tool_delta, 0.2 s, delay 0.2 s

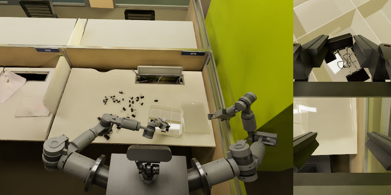R 506 1165 562, -2 97 24, 100 4 -7, 74. L 168 1391 629, 35 84 40, 75 0 -66, 41. Camera 1437, 1 84 54, 100 -1 0

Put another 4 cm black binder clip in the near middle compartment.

R500500500500500500500 L500500502500500500515
